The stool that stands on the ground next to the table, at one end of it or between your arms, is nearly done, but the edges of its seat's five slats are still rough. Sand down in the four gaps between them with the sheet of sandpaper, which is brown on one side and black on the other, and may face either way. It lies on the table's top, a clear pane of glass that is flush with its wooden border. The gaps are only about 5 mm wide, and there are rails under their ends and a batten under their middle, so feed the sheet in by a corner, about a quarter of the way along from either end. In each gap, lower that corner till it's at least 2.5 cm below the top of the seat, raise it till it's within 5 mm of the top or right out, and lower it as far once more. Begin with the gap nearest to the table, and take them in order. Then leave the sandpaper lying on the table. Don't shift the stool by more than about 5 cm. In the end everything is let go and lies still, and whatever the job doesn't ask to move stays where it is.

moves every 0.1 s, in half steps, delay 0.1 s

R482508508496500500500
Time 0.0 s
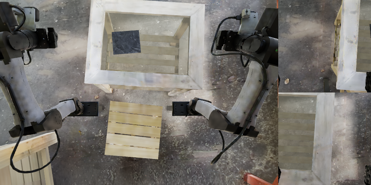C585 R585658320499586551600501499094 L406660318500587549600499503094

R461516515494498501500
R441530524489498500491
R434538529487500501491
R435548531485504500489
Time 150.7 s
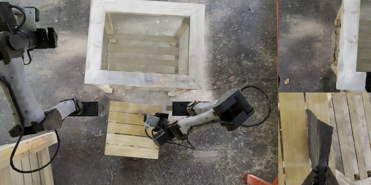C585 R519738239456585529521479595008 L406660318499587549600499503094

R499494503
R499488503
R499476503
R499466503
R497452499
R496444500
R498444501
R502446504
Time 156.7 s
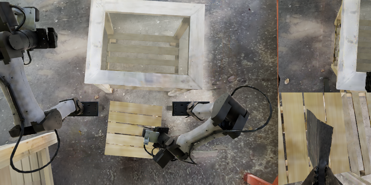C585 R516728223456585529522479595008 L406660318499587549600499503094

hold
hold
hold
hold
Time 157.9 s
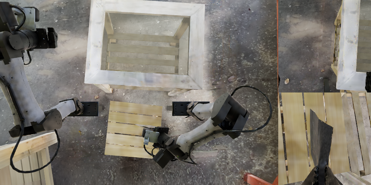C585 R516728223456585529522479595008 L406660318499587549600499503094

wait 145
R499500498
hold
R498500496
R498500496
R499500494
R499500494
R499500494
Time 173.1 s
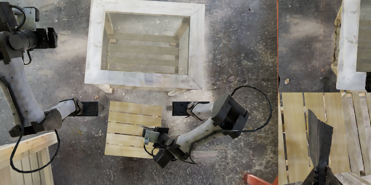C585 R517727222456585528521479595008 L406660318499587549600499503094

R498500495
R498500495
R496500495
R497500497
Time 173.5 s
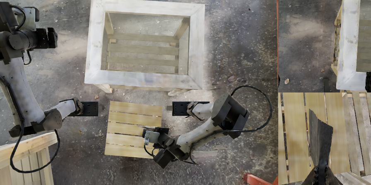C585 R516727222456585528521479596008 L406660318499587549600499503094

hold
R500504500
R501504502
hold
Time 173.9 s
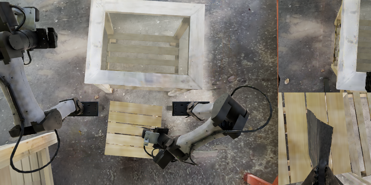C585 R516727222456585528521479595008 L406660318499587549600499503094

hold
hold
hold
hold
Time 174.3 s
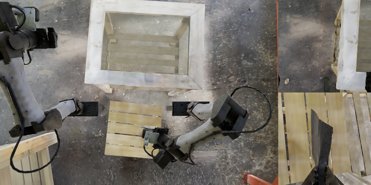C585 R516727222456585528522479595008 L406660318499587549600499503094

hold
hold
hold
hold
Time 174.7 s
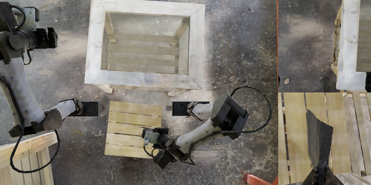C585 R516727222456585528522479595008 L406660318499587549600499503094

hold
hold
hold
hold
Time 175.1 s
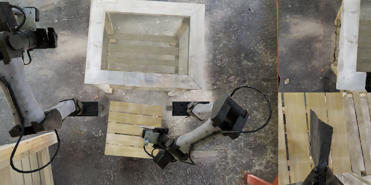C585 R516727222456585528522479595008 L406660318499587549600499503094

hold
hold
hold
hold
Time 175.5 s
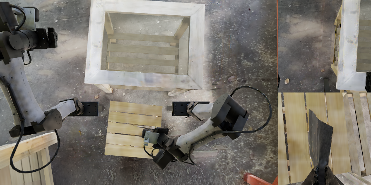C585 R516727222456585528522479595008 L406660318499587549600499503094

hold
hold
hold
hold
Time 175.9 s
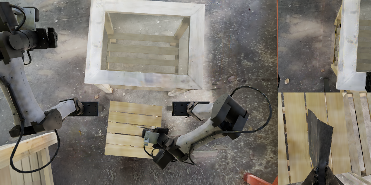C585 R516727222456585528522479595008 L406660318499587549600499503094

hold
hold
hold
hold
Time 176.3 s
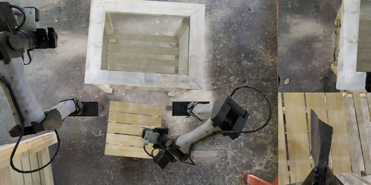C585 R516727222456585528522479595008 L406660318499587549600499503094

hold
hold
hold
hold
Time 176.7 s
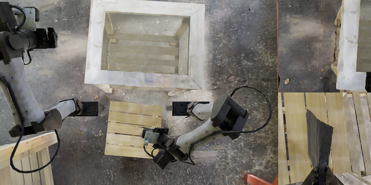C585 R516727222456585528522479595008 L406660318499587549600499503094

hold
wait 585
R500518500
R500534500
R500544500
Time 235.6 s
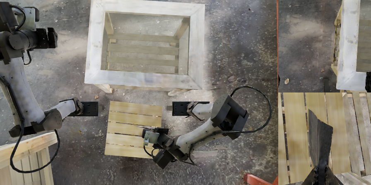C585 R516728222456585529521479595008 L406660318499587549600499503094

R500544500
R496536495
R495530494
R498528495
